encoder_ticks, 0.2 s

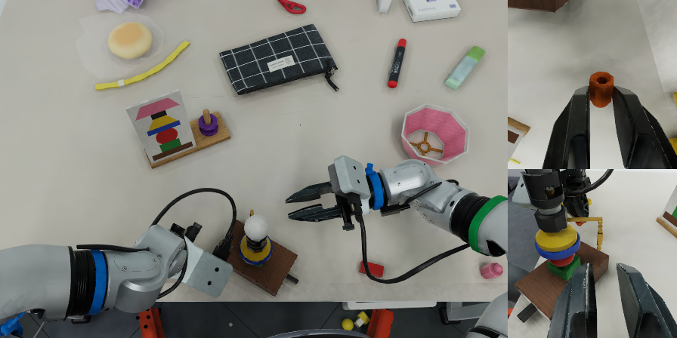R joints -83 -65 106 9 84 -30 56, 275 -59 105, 2 96 -26, 100 -2 0, 21. L joints -107 67 -116 -42 -14 46 -40, 250 128 43, 25 4 -97, -79 59 -18, 16. Camera 76 32 671, 43 -7 -90, -15 -99 0
1109,1311,3255,2153,3001,1707,2689,21,828,2810,727,1567,1884,2575,1597,16

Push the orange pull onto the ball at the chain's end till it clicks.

1109,1311,3255,2153,3001,1707,2688,20,769,2867,722,1550,1886,2524,1540,0
